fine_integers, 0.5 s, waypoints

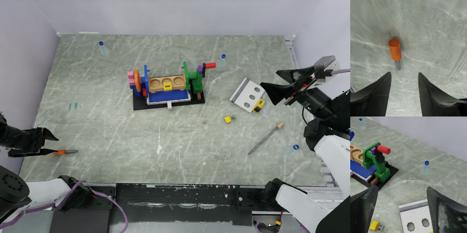R 338 -292 232, 78 63 0, 63 -78 0, 68. L 165 430 59, 6 0 -100, 99 10 6, 37. Camera 1 -1 720, 39 1 -92, 1 -100 0
33767,-29234,23243,-18221,-6488,-18314,6830,16488,43022,5943,20819,22937,580,3742

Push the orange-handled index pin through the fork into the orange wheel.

33780,-29245,23251,-18230,-6471,-18306,6908,14880,42683,4416,20855,23670,-197,3630
